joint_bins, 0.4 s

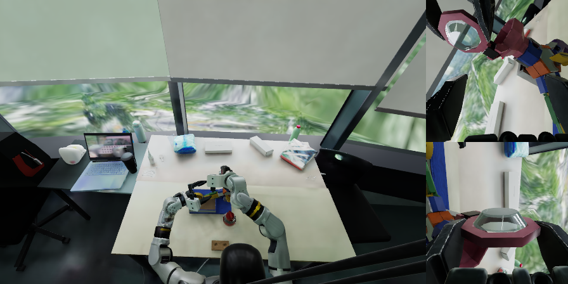R joints -120 -23 65 34 5 46 61, 411 47 314, 70 30 -65, 68 4 74, 60. L joints -46 55 -8 16 -17 -27 -52, 366 112 261, 53 -85 -6, -48 -24 -84, 69. Camera -73 66 1016, 70 4 -71, 6 -100 0

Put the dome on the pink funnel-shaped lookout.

134 126 128 118 128 134 123 60 128 128 128 128 128 128 128 219
